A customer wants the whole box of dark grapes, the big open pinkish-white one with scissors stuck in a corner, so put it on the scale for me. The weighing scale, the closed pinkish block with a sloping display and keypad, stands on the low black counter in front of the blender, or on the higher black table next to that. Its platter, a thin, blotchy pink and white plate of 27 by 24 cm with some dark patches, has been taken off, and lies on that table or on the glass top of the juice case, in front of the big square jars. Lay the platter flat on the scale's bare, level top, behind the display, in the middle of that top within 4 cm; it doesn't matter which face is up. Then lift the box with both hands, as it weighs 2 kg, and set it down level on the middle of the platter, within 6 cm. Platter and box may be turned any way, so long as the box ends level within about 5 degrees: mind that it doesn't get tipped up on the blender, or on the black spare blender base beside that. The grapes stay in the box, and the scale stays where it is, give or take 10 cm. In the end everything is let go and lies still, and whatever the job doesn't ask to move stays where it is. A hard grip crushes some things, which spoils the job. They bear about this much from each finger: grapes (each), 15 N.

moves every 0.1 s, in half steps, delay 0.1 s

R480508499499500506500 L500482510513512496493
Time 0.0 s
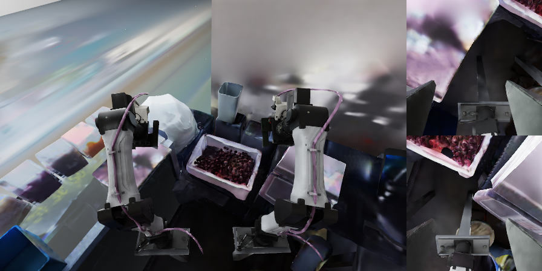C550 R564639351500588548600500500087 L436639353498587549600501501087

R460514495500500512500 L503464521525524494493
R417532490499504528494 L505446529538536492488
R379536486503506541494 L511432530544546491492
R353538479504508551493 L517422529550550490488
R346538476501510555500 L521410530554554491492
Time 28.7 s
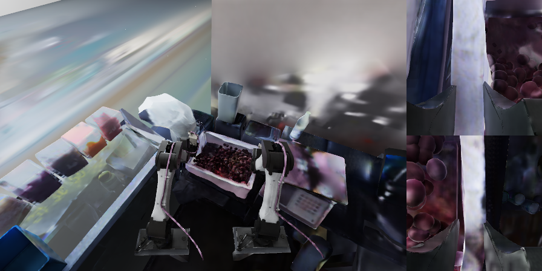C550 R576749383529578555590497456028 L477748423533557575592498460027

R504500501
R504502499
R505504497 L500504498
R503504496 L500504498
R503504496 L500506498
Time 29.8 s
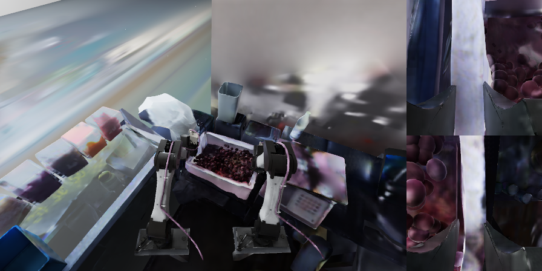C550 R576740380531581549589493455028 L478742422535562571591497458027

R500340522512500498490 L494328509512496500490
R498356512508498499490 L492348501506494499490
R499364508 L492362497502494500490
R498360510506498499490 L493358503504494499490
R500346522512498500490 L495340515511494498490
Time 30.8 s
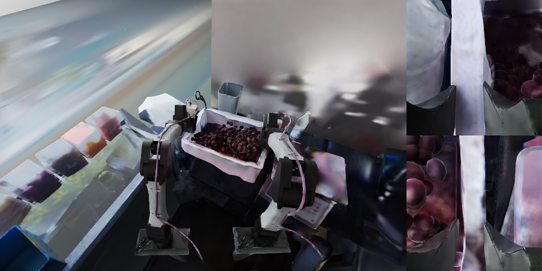C550 R577685382531581550589493455028 L478686423535562571591498458027

R499338516514500500490 L492328511512494498490
R500340514516500501490 L492328511512494498490
R511358510516500501490 L503344505514494498490
R522382504512498500490 L516372501512494498490
R543426483506498503490 L543428483504494499490
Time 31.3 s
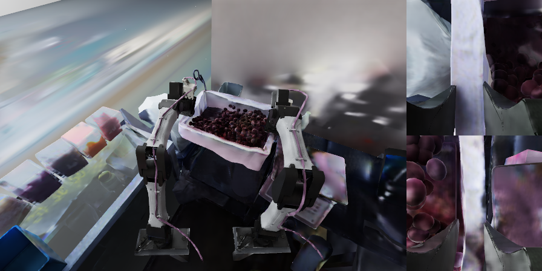C550 R577654382532578554589495455028 L479653423535558574591500458027

R566462469 L568468471
R589494452497498506490 L590502458494496499490
R596498437501496506490 L597504443496494499490
R597496431505494507490 L598500433500492498490
R590496424507492509490 L592494424500490500490
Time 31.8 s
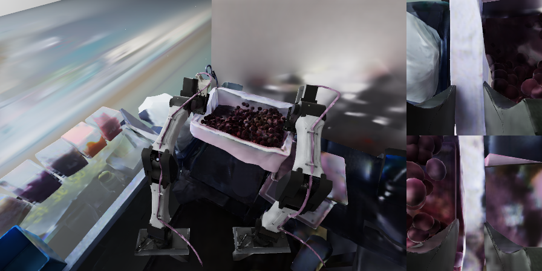C550 R595648373534578552588493453029 L498648416538557573589499454027

R583496429510490512490 L584490425500488500490
R580500434512490512490 L579492428502488500490
R577502438512488512490 L577498430500486502490
R577506440512488514490 L576502432500486502490
R578506444512486514490 L574502433500484502490
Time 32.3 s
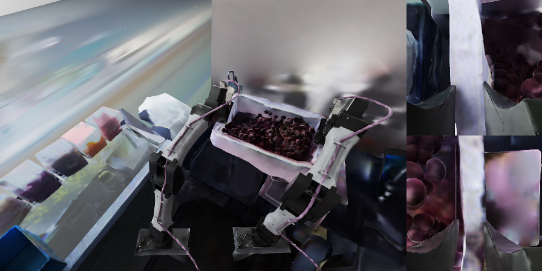C550 R619647355535578551587494451029 L523647400541557572587500451027

R579506452514484514490 L574504433500484502490
R583506463514482514490 L575502438500482502490
R588506472518482513490 L576500446502480500490
R592502473520484512490 L583500453504480501490
R598498472523486508490 L594508459504480499490
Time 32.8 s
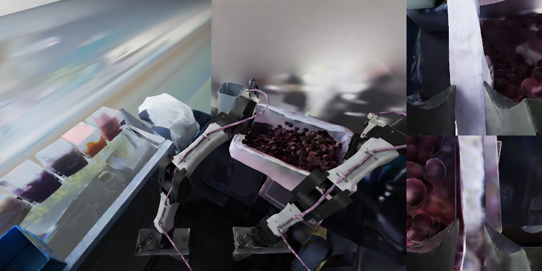C550 R639649336532581548587495450029 L543646382542558570585501448028

R601500468521486508490 L596516457500480498490
R599504466521486508490 L594520457500480500490
R580522483523486506490 L574536470502478500490
R560536502526486504490 L553552487504478499490
R529546523525484506490 L519564505502476500490
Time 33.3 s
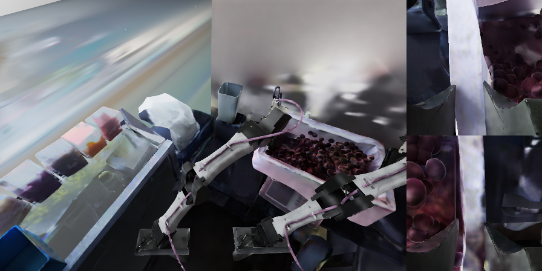C550 R660651321533582547586495449029 L566648368544558569584501446028

R510554536527486509490 L499570518504474501490
R493562541524486514490 L480574521501474504490
R477548539524486514490 L466560519499474506490
R469524539527486511490 L458532519502476502490
R469522541527484509490 L459524517502478500490
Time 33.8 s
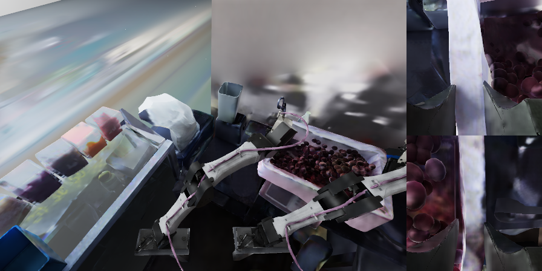C550 R667662319534582546586494449029 L572661367543557570585502447028

R467516541525484510490 L459518513500480500490
R467514541524484514490 L461520514498478502490
R469514541524484516490 L461520516497478504490
R469514539524484514490 L461520516497478504490
R469514539524484514490 L461520516497478504490
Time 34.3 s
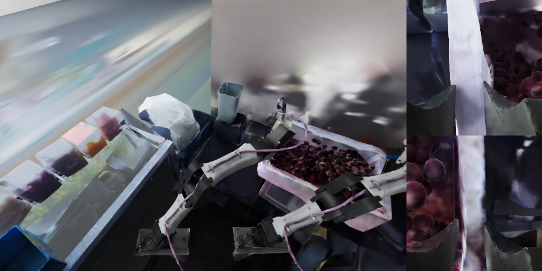C550 R667663319536581547585492449029 L572661367544555571584501446028

R469514541524484516490 L461520516497478504490
R471514540524484516490 L465520516497478504490
R473512538524486514490 L469520517497480504490
R476512536522488514490 L472518520497482504490
R476512534520490515490 L476518520499484504490
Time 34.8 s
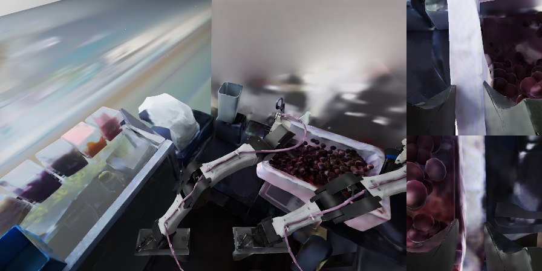C550 R666663320535580549587493451029 L571661366542556571586501449027

R481510531518492515490 L481518519499488504490
R483510528516494513490 L483518517501490504490
R486510524516494513490 L487518518501492504490
R486510520512496512490 L489518516501496506490
R489512518509498510490 L491516515501498506490
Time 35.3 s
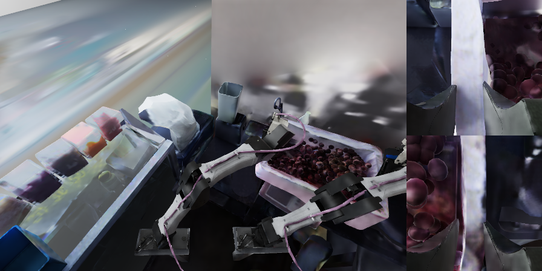C550 R665663322532578554588497453028 L569661367539556573588499453026

R493512515507498507490 L494516511501498506490
R494512513505498507490 L497516508
R496512512503498507490 L499516508
R496512510 L499516506
R499510508 L499516504
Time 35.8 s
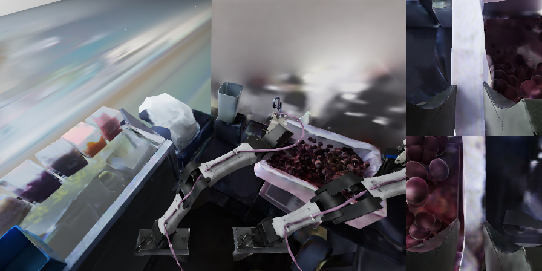C550 R664663323530576557588500453028 L568661368539556573589500454026

R499510506 L499516504
R499510506 L501514504
R499510506 L501514504
R499510506 L501514504
R499510506 L501514504
R499510504 L501514504
R499510504 L501514504
R499510504 L502512502
R499510504 L502512502
R499510504 L500512500
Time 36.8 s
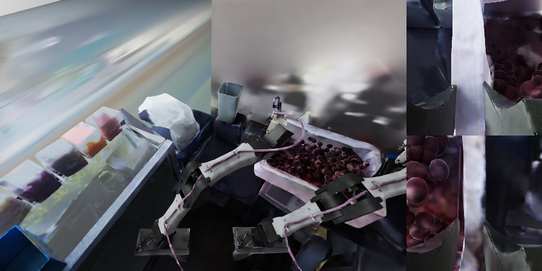C550 R664663323529576558588501453027 L568661368538555574589500454027

R499510504 L500512500
R500510502 L500512500
R500510502 L500512500
R500510502 L500512500
R500510502 L502512500
R500510502 L500512500
R500510502 L500512500
R500510502498500502521 L500512498498502502522
R500510502498500502521 L500512498498502502522
R500510502496500501518 L503510496498500500518
R505500481492506497500 L513502482491504490500
R506494479495506495500 L515502480490504488500
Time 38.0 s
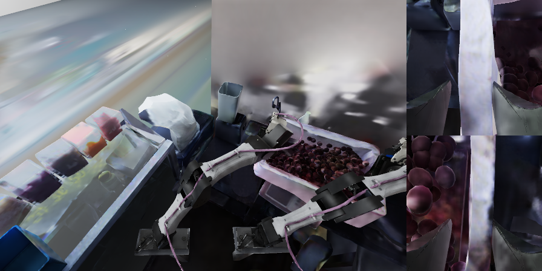C550 R663665326526576560590505456046 L566662371534555577589508456048

R506494479495506495500 L514502480489504490500
R505492481495506495500 L513500482491504490500
R503478480495504495500 L512488478491504490500
R501462482497504495500 L510474475493506493500
R497430479499502494500 L507442469495506493500
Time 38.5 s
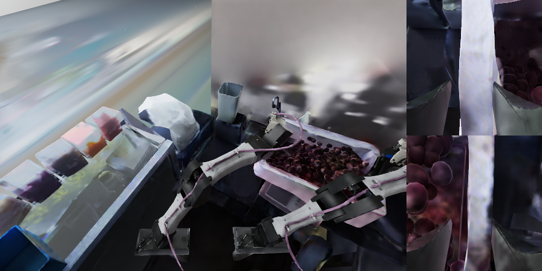C550 R663666325526578558589504455046 L566663371533556576590505457048

R497406479504500490500 L504408464499506492500
R483396469513500486500 L488378453511506486500
R469400456519498483500 L471358444522506477500
R461412455519498483500 L460354438524506476500
R457410464518496479500 L455346440524504478500
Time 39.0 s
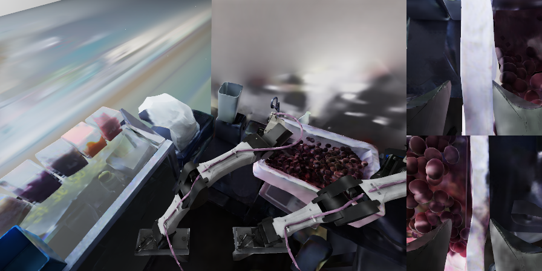C550 R658652318527576559587506452047 L562659365533559574589506455049

R468434486513492482500 L468370460522502479500
R482462497508492489500 L482402477517502485500
R494482501505494493500 L502436474510506488500
R498486498503496494500 L515456472504510488500
R500486498503496494500 L519458471502512488500
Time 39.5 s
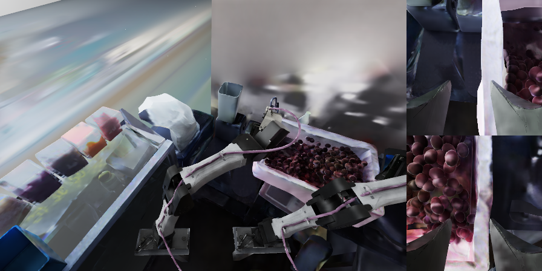C550 R653644315530571563588504453047 L555646363532550580591507459048

R500484498503496492500 L521456471502512486500
R502484498503498492500 L521456473502512486500
R502484498501498494500 L518460475502512488500
R500486498 L514470478502510490500
R502486498 L512482488501506494500
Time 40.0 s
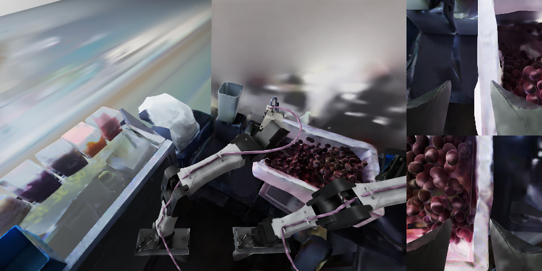C550 R653644315530570564589504454047 L556642361536548580590504457048

R500490498 L507496495
R500492500 L504502501
R500496500 L502502500
hold
hold
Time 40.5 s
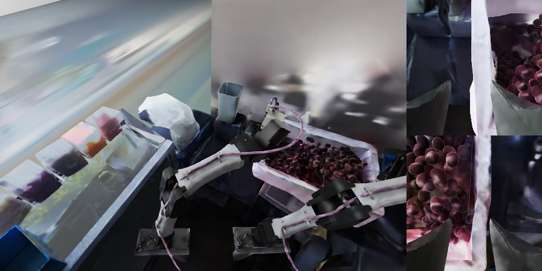C550 R653643315531570565589502455047 L557640360539547579589502455048

hold
hold
hold
L502504502
L502506502
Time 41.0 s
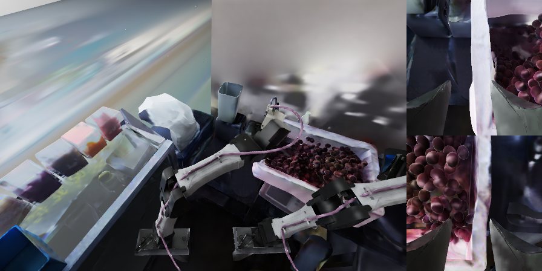C550 R653642315531570565589502455047 L557640360539547579589502455048

L502506502
L502508500
L500508502
L500508500
L500508502
L500508502
L500508502
L500508502
L500506502
L500506500
hold
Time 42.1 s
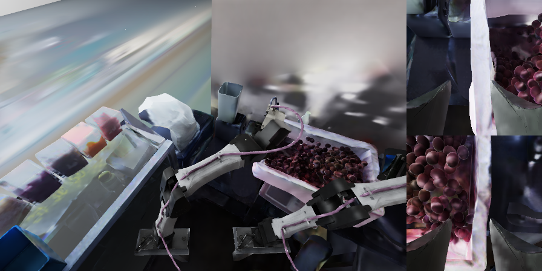C550 R653642315531570565589502455047 L557640360539547579589502455048

hold
hold
hold
hold
hold
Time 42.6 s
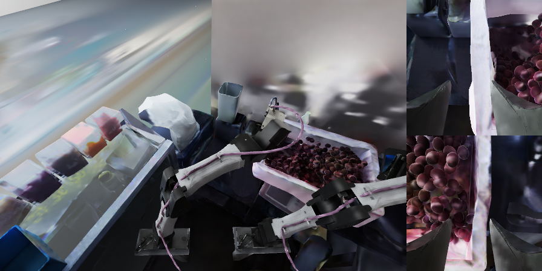C550 R653642315531570565589502455047 L557640360539547579589502455048

done
